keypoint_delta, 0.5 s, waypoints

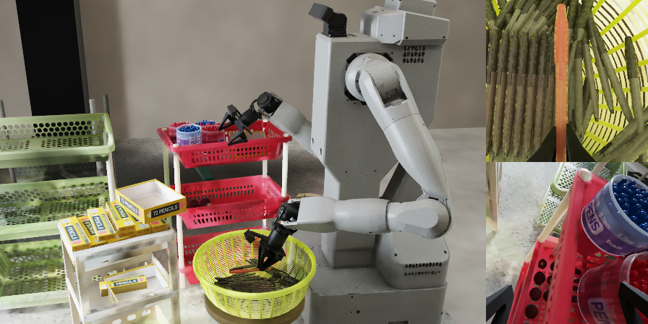R -69 612 1981, -79 61 -9, -41 -41 81, 89. L 62 923 1512, -44 90 -7, -17 0 99, 8. Camera 1286, 0 34 94, 100 0 0

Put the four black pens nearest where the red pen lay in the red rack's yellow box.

R499501472498491523517520444 L489467487498498505494500521
